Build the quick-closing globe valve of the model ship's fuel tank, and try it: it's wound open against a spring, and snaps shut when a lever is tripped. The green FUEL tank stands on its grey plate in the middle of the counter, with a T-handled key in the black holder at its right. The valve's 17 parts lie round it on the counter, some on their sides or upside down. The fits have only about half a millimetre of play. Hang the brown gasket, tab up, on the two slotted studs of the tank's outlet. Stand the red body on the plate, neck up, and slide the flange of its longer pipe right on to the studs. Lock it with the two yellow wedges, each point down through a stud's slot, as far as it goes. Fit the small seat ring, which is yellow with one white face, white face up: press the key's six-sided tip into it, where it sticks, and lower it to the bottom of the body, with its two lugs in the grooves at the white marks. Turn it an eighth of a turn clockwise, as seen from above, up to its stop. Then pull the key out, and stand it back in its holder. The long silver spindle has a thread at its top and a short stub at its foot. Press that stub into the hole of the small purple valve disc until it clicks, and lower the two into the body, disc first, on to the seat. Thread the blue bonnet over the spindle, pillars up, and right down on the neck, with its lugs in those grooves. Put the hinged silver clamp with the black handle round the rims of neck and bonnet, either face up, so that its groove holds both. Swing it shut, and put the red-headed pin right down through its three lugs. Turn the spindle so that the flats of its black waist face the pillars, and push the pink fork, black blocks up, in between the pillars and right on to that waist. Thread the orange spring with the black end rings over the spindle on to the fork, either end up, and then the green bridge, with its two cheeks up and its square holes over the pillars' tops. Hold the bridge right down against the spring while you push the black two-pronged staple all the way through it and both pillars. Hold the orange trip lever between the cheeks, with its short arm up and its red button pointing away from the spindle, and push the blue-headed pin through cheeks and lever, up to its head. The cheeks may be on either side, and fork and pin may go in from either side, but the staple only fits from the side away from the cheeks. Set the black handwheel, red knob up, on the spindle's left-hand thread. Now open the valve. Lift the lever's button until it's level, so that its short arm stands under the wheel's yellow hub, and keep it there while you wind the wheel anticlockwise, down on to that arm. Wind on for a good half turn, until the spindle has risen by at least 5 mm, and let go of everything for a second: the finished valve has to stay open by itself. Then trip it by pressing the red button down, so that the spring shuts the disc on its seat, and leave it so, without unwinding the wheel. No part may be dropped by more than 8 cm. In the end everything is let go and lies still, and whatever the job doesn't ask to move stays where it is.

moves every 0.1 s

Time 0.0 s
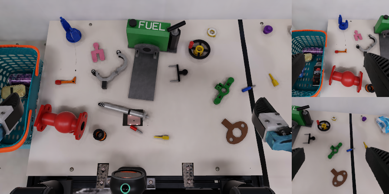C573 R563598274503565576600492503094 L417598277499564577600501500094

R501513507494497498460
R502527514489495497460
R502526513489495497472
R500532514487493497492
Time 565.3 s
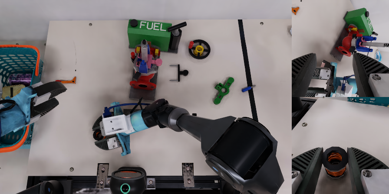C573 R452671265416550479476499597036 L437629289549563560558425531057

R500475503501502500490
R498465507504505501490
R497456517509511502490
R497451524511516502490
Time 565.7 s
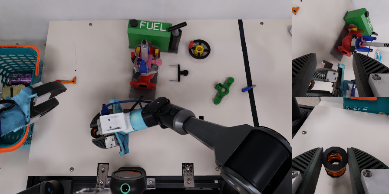C573 R452661267415550486481494598036 L437629289549563560558425531057

R501450527512519502490
R506451527510521503490
R512453526508523503490
R516454524507524503490
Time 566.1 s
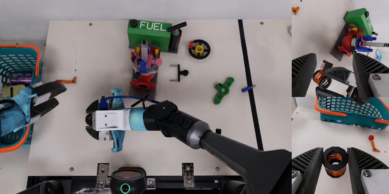C573 R452646275413548511501480598036 L437629289549563560558425531057

R521454522506524504490
R526455521505524504490
R531458518503524504490
R535462515502523502490
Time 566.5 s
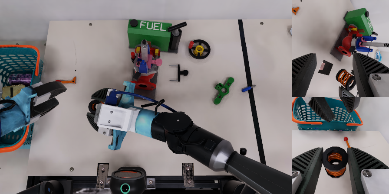C573 R459631282417543535527475593036 L437629289549563560558425531057

R532466518500523502490
R529468522499524502490
R525465527499525505490
R523458531500526508490
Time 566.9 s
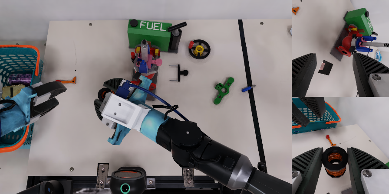C573 R467622288428542555549476584036 L437629289549563560558425531057

R523457532500526509490
R524459531500525508490
R525465530498524507490
R525470529496524507490
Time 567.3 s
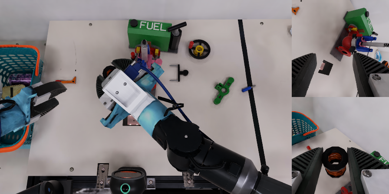C573 R472610298441536572571481568036 L437629289549563560558425531057

R526476529494524506490
R526483529493524504490
R526491532491524503490
R527495534491523502490
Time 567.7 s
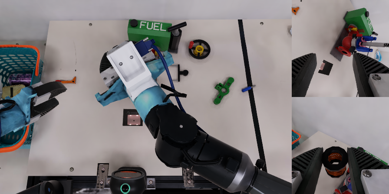C573 R478604308458539582587490549036 L437629289549563560558425531057

R525499531492520501490
R524502528493518501490
R522503523494516500490
R521503521495514500490
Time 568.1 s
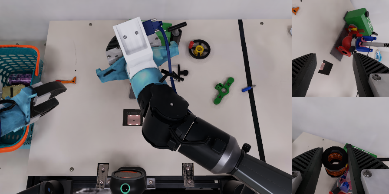C573 R484604316473544585594494533036 L437629289549563560558425531057

R520503518495513500490
R519503515495512501490
R517504513495511501490
R517504512495511501490
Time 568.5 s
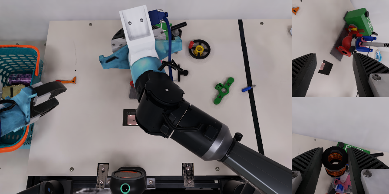C573 R487606321482548586597496523036 L438629289549563560558425531057

R514503509497508500490
R513503508497507500490
R512504507497507500490
R512504507497507501490
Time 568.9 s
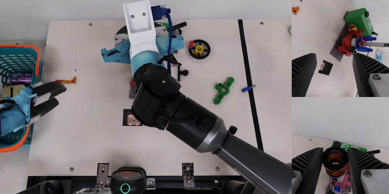C573 R489607323487551585599497517036 L438629289549563560558425531057

R511503505498506501490
R509504503499504500490
R508505502499503500490
R508507502499503500490
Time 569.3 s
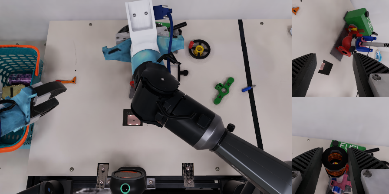C573 R490608324489552585599498514036 L438629289549563560558425531057

R508507502
R507506502
R506503502
R505502502
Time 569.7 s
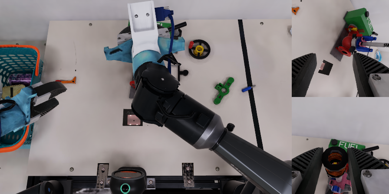C573 R491610324490552585599499513036 L438629289549563560558425531057

R505502501
R503501501
R502500500
hold
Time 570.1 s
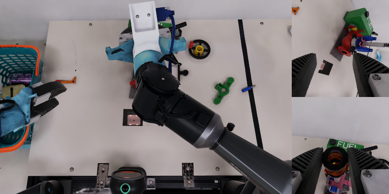C573 R492610325491553585599498512036 L438629289549563560558425531057

hold
R501499500502500501490
R500499500503500501490
R500499500503499501490
R499496499
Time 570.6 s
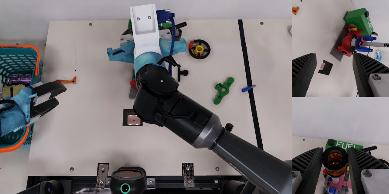C573 R492612325491551585599497512036 L438629289549563560558425531057

R498495498
R499494498
R499494498
R499496498
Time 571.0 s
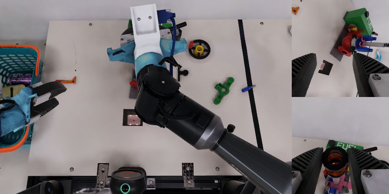C573 R492611325490550586599498512036 L438629289549563560558425531057

R499498499
hold
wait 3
R499501500
R499503500
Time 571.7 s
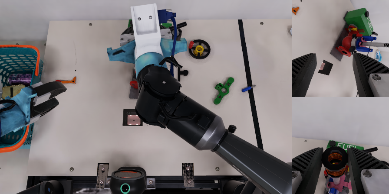C573 R492610325490550586599498513036 L438629289549563560558425531057

R499504500
R500505500
R500505500
R500505500
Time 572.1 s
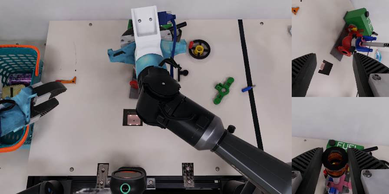C573 R492612325490550586599498513036 L438629289549563560558425531057

R500504500
R499504500
R499504500
R499504500
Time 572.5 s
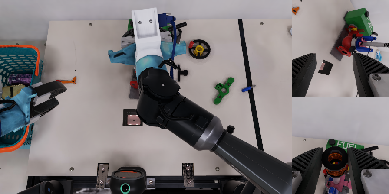C573 R493613325490550586599498512036 L438629289549563560558425531057

R499505500
R499505500
R499505500
R500505501
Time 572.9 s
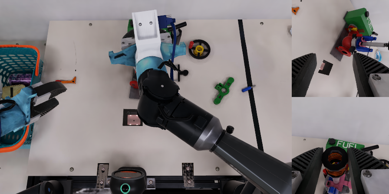C573 R493614325490550586599498512036 L438629289549563560558425531057

R500507501
R499508500
R500510500
R500510501
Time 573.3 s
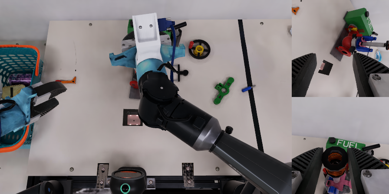C573 R492616325490550586599498513036 L438629289549563560558425531057

R500510501
R500510501
R500511501
R499512501
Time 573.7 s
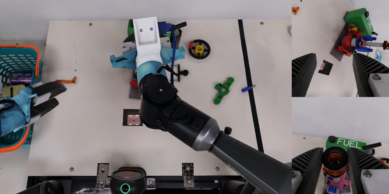C573 R492618325489549586599499513036 L438629289549563560558425531057

R499510501
R500508501
R500507501
R500506501
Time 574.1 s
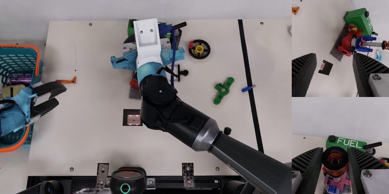C573 R492619325489549586599499513036 L438629289549563560558425531057

R499506501
R499506501
R500505501
R500503501
R501502500
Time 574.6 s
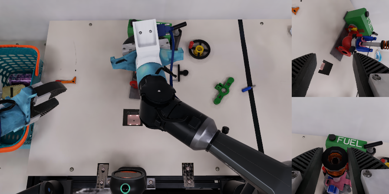C573 R492620325490550586599498513036 L438629289549563560558425531057

R501501500
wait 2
R501501500499500500490
R501503500
R500504500
R499505500
R499506500
R499506500
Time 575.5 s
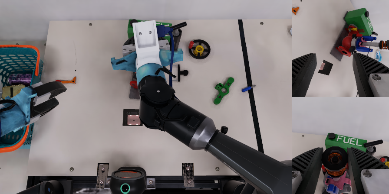C573 R492622325490550586599498513036 L438629289549563560558425531057

R498507500
R498508500
R498511500
R498513500
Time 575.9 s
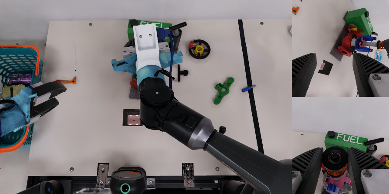C573 R492624325490550586599498512036 L438629289549563560558425531057

R498514500
R498515500
R498515500
R498515500
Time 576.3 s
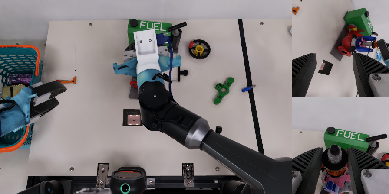C573 R492629325490550586599498513036 L438629289549563560558425531057

R499515500
R499515500
R498515500
R498514501
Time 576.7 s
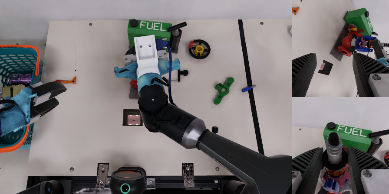C573 R492634325490550586599498513036 L438629289549563560558425531057

R498510501
R498509500
R499508500
R498509500
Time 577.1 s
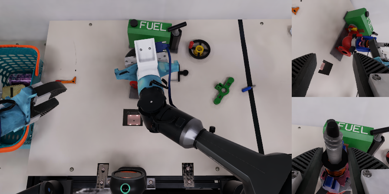C573 R492637325489550586599498513036 L438629289549563560558425531057

R498507500
R498507500
R499508500
R499509500
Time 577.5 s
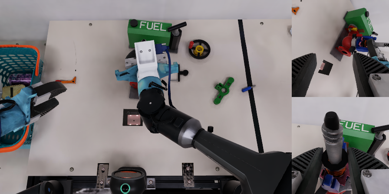C573 R492639325489550586599498513036 L438629289549563560558425531057

R499507500
R499504500
R499502500
R499502500
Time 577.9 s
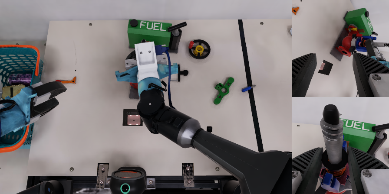C573 R492640325489550586599499513036 L438629289549563560558425531057

R499502500
R499502500
R499502500
R499502500
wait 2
R500501500500500500525
R500501500500500500525
R500501500500500499520
R503499500
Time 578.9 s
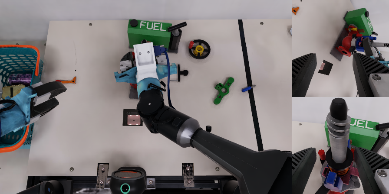C573 R491641325487551585599499515058 L438629289549563560558425531057

R504497501
R503497501
R503497501
R502498500
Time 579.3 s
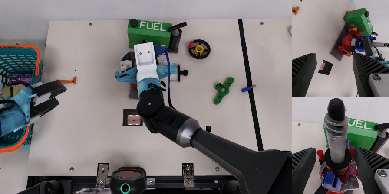C573 R491641325488551585599498514058 L438629289549563560558425531057

R501498500
hold
hold
hold
R500495493 L500500500500500500495
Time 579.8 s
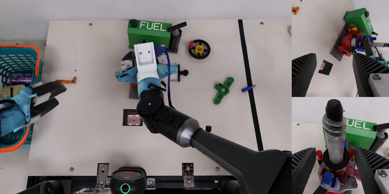C573 R492641325489550586599498514058 L438629289549563560558425531056

R501492486 L500500500500500500495
R503490483
R502490482
R505490485
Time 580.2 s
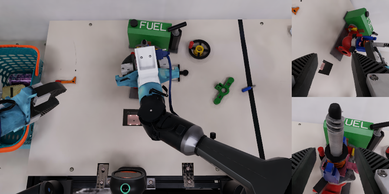C573 R492638320489550586599498514058 L438629289549563560558425531053

R507490487
R509490490
R510490491
R510491493500501500500
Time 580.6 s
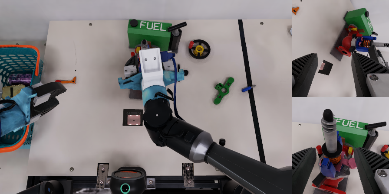C573 R495635318490550586599498513058 L438629289549563560558425531053

R511491494
R511491494500501501500
R512491494
R512491494500501501500 L514498500499507502500
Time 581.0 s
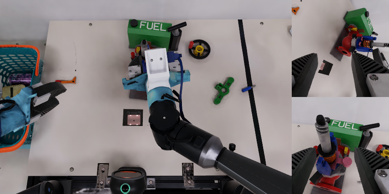C573 R498631316490550586599498513058 L438629289549563560559425531053

R512491494 L528497500498514503500
R517490493501502501500 L539497499498520505500
R521487491 L541499499497521507500
R529484489501503502500 L539501500498519509500
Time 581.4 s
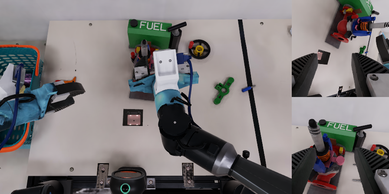C573 R503627313491549587599499511058 L451629288559568544567429520053

R535481487501503503500 L535501502499516510500
R533484488500504503500 L527501504501512508500
R534485487500504502500 L524502505502511508500
R535486485500503502500 L525502504502510509500
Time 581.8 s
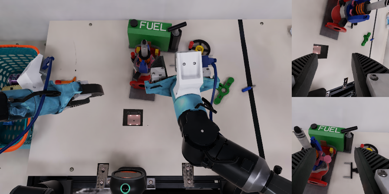C573 R513621309492547588600502508058 L462629288560573532575435509053

R539486483500503502500 L528502504503511509500
R529490487 L519501505503507507500
R529491487500503502500 L521502506504506507500
R532491486500503502500 L525503506505507509500
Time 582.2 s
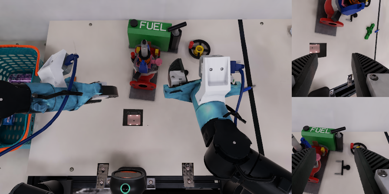C573 R524617305494547588600504505058 L470630288557578526581441499053

R538489484500504502500 L531503506505509510500
R529492489500503502500 L522502506505506507500
R529492489500503501500 L524503507506506507500
R532492488499504501500 L529504507508506508500
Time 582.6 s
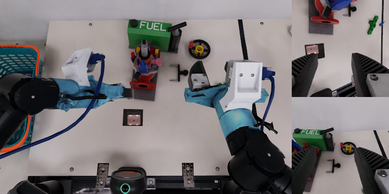C573 R535613301498546589600506500058 L479632288552582523585449489053

R537490485499505502500 L536505507509508510500
R528493489499504501500 L526503507507505507500
R529495489499505501500 L527504508509504506500
R532495488499506500500 L532505507510505507500
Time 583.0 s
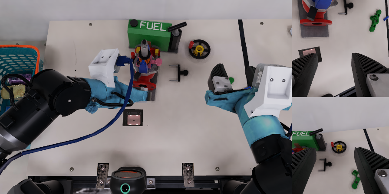C573 R546610297503547588600507493058 L489635288546586524589458480053

R539494486499508501500 L540507507512506508500
R529496489499506500500 L529504508510504506500
R529496489498506500500 L529504508511503504500
R532496488497508500500 L533505508513504504500
